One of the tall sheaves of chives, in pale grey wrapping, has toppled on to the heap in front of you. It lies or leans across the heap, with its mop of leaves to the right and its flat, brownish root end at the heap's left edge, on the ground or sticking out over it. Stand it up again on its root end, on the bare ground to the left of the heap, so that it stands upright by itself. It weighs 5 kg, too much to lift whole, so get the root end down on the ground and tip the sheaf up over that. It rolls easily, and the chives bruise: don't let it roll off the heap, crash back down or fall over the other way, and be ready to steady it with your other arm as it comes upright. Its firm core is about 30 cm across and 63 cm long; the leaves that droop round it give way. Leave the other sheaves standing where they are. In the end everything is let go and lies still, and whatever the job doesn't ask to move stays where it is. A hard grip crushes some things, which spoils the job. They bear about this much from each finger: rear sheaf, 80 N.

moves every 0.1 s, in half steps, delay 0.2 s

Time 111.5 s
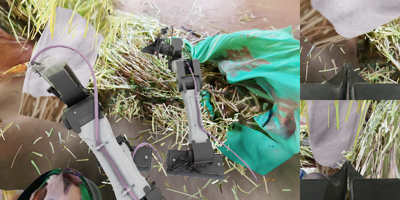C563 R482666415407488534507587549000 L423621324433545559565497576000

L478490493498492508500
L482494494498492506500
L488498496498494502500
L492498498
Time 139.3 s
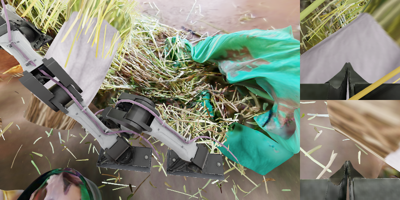C563 R413688317401516506499456590000 L385622394499551586579448532000

L569510530498522494500
L573512532498522492500
L571512534498520490500
L575516534498522488500
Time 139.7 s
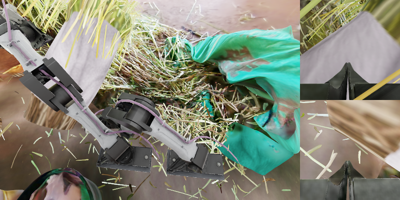C563 R413688317402516506499456590000 L386622394500552586581450531000

L579518536498522488500
L583520538498524486500
L587524538498526484500
L593526540496526484500
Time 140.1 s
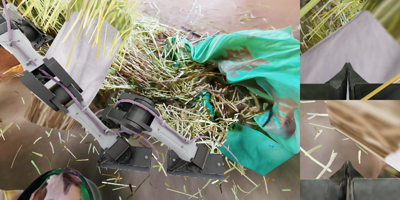C563 R413688317402517506499456590000 L386622394500552585581450530000

L591526540498526482500
L591526540498526482500
L591526540498526482500
L589526540498526482500
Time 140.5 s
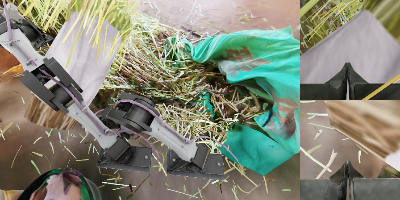C563 R413688317402517506499456590000 L386622394500552585582451530000

L589526540498526482500
L589526540498524482500
L589526540498524482500
L591526540498524482500
L591526540498524482500
R498496504 L591514538500526482500
R496494506502500502500 L593500536502528482500
R486482514504502506500 L595484535506528482500
R478472517508502510500 L595470533510528482500
R463458525512502514500 L595470533510528482500
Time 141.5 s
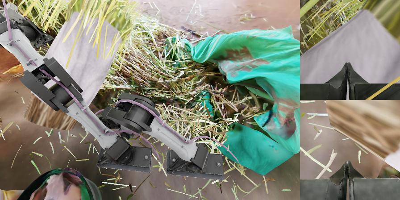C563 R413688317402516507499456590000 L387622394501553585582451530000

R449444533514502518500 L597472533508528482500
R443438539517500520500 L597472533508528482500
R441432542519498523500 L595472533508528482500
R447434541519496523500 L595474533508528482500
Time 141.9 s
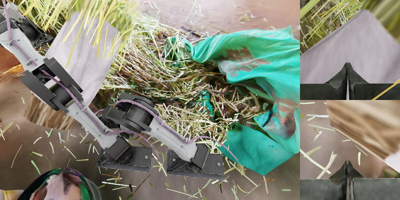C563 R411689318401515505498456590000 L387621394501552585582451529000

R447434539519494521500 L595476531508528482500
R449434539519492521500 L595478531508526482500
R449434539519492521500 L595478531506526482500
R449434541519492521500 L597480529506526482500
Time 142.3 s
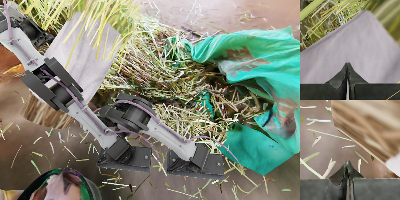C563 R407689318401512499494455589000 L388621395502552585583451528000

R449434541519494521500 L597480529504526482500
R451434541519496521500 L597480529504526482500
R455434541519498521500 L597480529504526482500
R457434541519500521500 L597482527505526480500
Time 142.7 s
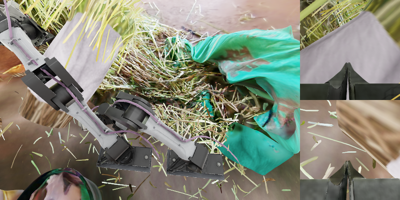C563 R403690319401510492489454588000 L388620395502552586583452527000

R457434541517500520500 L597482527505526480500
R457434541517502520500 L597482527505526480500
R457434541518502518500 L597482527505526480500
R457434541518502518500 L597484525505526480500
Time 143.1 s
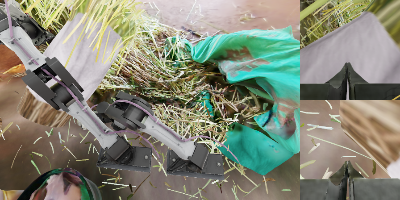C563 R400691320401508488486453587000 L388620396502552585583452528000

R457434541518504518500 L597484525505526478500
R463434539518506518500 L597484525505526478500
R467432539518508518500 L597484525505526478500
R469432537516508516500 L597484525505526478500
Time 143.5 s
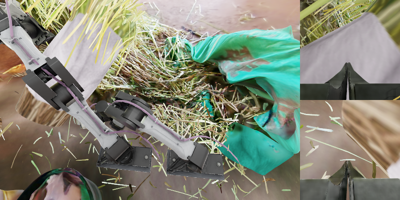C563 R399691320401507486484453587000 L389620396502552586584452527000

R469432537516508516500 L597484523505526478500
R471432537518508516500 L597484523505526478500
R471432537518508516500 L597484523505526478500
R471432537516510516500 L597484523503526478500
R471432537516510516500 L597484523505526478500
R491446522512510512500 L593484524505526480500
R512460508508512508500 L593486526505526480500
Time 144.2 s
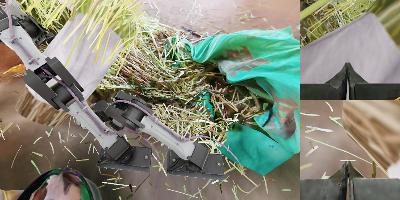C563 R398691320401507485484452586000 L389620396502552585584452527000

R538464505504522506500 L593486526505526480500
R558470508498530500500 L593486526505526480500
R568470520490536494500 L593486526505526480500
R571476530486540492500 L593486526505526480500
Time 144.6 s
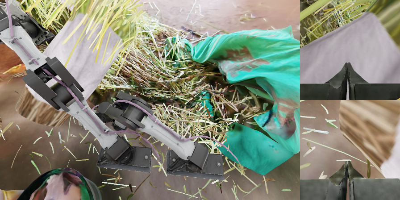C563 R403686321400501493493448585000 L389620396502552585584452528000

R567470544486546494500 L593486526505526480500
R563462556486548496500 L593486526505526480500
R534468569486544496500 L593486526505526480500
R508480576488540496500 L593486526505526480500
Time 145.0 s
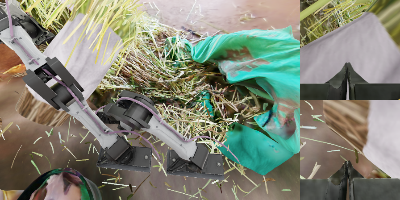C563 R412680325401502511509450586000 L389620396502552585584452528000

R492478570492530500500 L595486527505526480500
R480462562498522506500 L595488527505526480500
R477456549502514510500 L597486527505526480500
R467442553506514514500 L597486527505526480500
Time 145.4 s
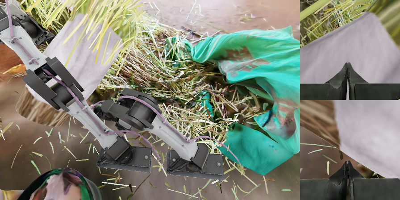C563 R410676332403502523519452586000 L389620396502552585584453528000

R463438555508514514500 L597486527505526480500
R460436557510514516500 L597484527505526480500
R460436557510516516500 L597484525505526480500
R461436555510516516500 L597482523505524480500
